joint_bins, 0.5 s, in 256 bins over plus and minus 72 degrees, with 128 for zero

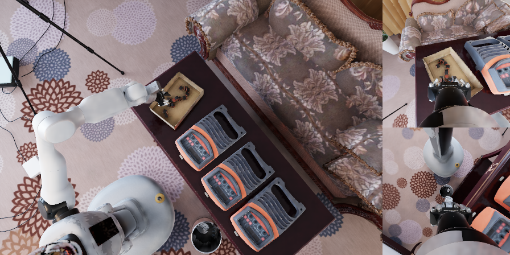R joints 101 36 -144 106 25 22 -69, 385 -387 72, 0 0 -100, 77 64 0, 25. L joints 105 56 -35 -79 -133 27 12, 646 393 85, 49 -9 -87, -19 -98 -1, 36. Camera 500 -24 1447, 11 16 -98, 84 -55 0

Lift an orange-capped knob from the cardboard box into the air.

127 131 129 127 130 129 129 99 143 131 127 140 130 122 137 88
